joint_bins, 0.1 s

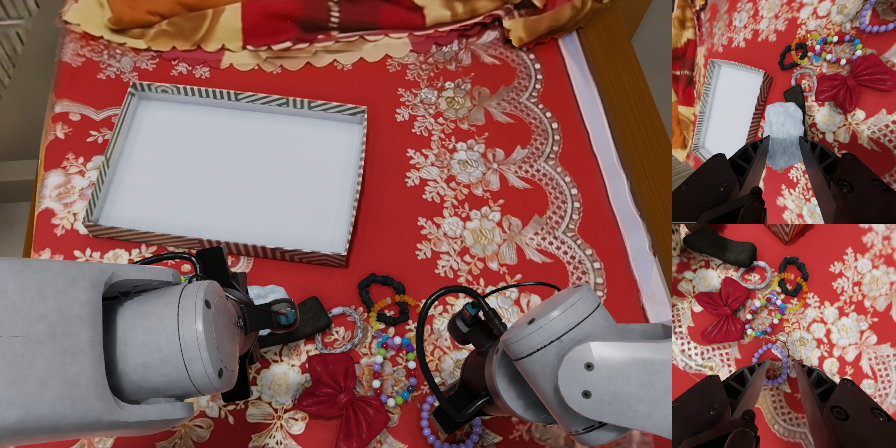R joints -25 -31 -3 -131 125 41 -63, 297 -107 67, 22 13 -97, 52 -86 1, 29. L joints 145 49 -120 -129 -74 35 14, 379 123 113, 45 -15 -88, -89 -12 -44, 34. Camera 104 47 786, 49 -4 -87, -8 -100 0

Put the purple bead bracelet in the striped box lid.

125 129 126 129 122 124 130 87 128 128 128 128 128 128 128 101
